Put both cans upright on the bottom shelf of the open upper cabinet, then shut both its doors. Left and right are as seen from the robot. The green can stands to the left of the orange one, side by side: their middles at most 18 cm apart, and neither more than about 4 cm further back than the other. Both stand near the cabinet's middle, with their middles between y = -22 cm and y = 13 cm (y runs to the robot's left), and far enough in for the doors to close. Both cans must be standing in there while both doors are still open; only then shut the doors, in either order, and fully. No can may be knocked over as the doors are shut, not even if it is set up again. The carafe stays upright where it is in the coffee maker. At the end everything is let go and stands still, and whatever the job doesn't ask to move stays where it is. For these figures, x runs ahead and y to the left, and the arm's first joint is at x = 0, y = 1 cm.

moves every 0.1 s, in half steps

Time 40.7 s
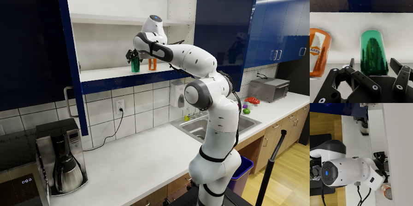C521 R467542541460571559417501444088e555553416

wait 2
R503500497
R503498497
R503498497
R501498496
R501498496
R501500496
hold
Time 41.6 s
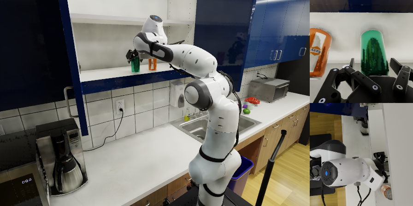C521 R467542541460570559417501444088e555553416

hold
hold
hold
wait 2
R511498483
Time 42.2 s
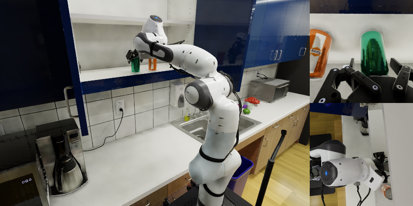C521 R467542541461571559417501444088e556552415

R524496467
R549490430
R571486399
R590484364503498500460
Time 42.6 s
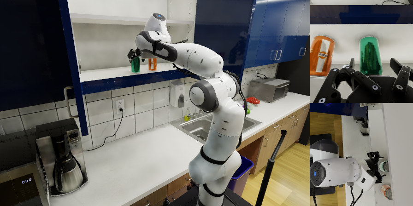C521 R472540532460570559417500444087e560551407

R601486342503496500460
R594490323506492503460
R582494315509488506460
R564496308511484508460
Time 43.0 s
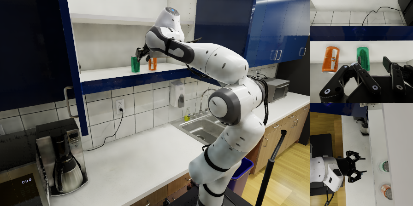C521 R483535508457567561418500442054e572553384

R550494308514480511460
R540490313516478515460
R536488317519476518460
R533486320519476518469
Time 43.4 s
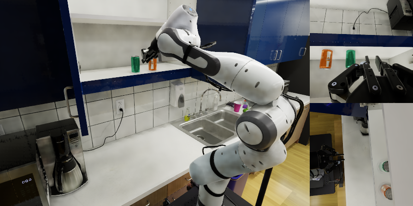C521 R488532479447559561424498436018e586563364

R533484323520476517478
R532480321520476517487
R527478320520476517500
R525476323520478517500
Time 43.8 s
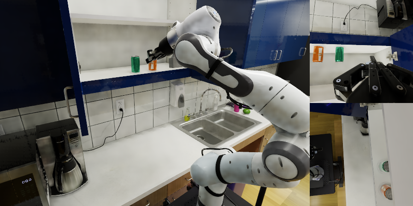C521 R492528452436548560431499428000e600577351

R523476324519478518500
R522478343517480517500
R519480360513482515500
R516484395509486511500
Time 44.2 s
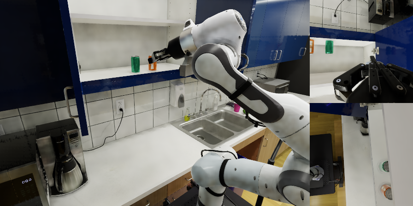C521 R495525430428538559437501422000e608590345

R510486421504488510500
R502490455500492506500
R498492476499494504500
R496492490496494501500
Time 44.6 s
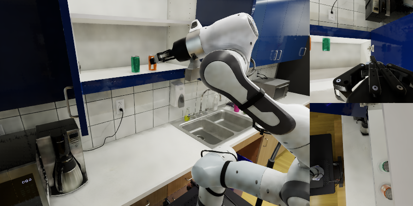C521 R497525421426533558439502421000e611596343

R494492494496494501500
R494490494497494500500
R496488493
R496488493
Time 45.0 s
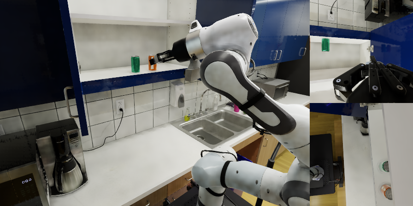C521 R497525420425534557440501420000e611596343

R496488496
R497488500
R497488503
R497492503
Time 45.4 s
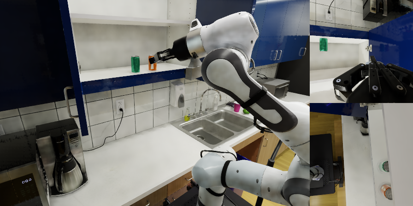C521 R496524420424534555441500419000e612595345

R499496501
hold
R503502500
R504504499
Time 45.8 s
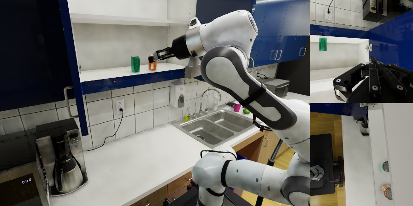C521 R496523420424534555442500419000e612594345

R504504499
R504504499
R504504499
R504504499
R504504499
R504502499
R503502500
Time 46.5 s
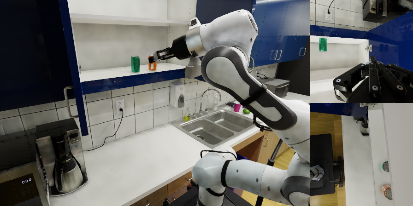C521 R496523420424534555442500419000e612594345

hold
hold
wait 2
R488504483501506501500
R475504465503510503500
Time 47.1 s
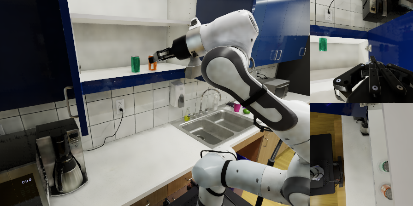C521 R496523419424534555442500419000e612594345

R451506427506518506500
R431506396509526508500
R413504371510532510500
R403502358511534511500
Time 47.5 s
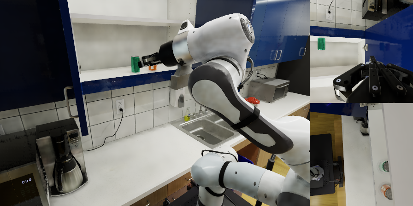C521 R485526402430530564433502426000e604599337

R399502354511536511500
R399500351510534513500
R396496351510534513500
R395494350509532511500e372504465
